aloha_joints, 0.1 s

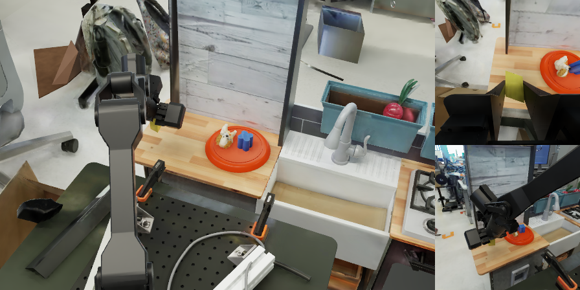R joints 29 149 108 -14 13 18, 545 264 121, 59 8 -80, 14 -99 1, 24. Camera -311 -283 982, 66 29 -69, 40 -92 1
[0.515, 2.606, 1.888, -0.253, 0.224, 0.308, 0.28]

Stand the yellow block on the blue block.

[0.516, 2.589, 1.890, -0.267, 0.225, 0.309, 0.22]
